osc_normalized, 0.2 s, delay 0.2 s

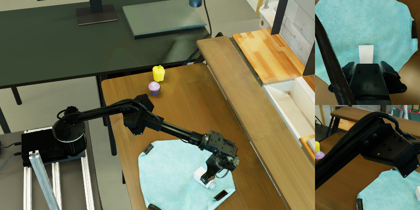R 389 -211 56, -16 27 -95, 87 50 -1, 56. Camera 76 -806 1030, 17 68 -72, 97 -24 0

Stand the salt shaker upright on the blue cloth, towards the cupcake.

[-0.001, -0.002, -0.068, 0.001, 0.001, -0.001, -1.00]
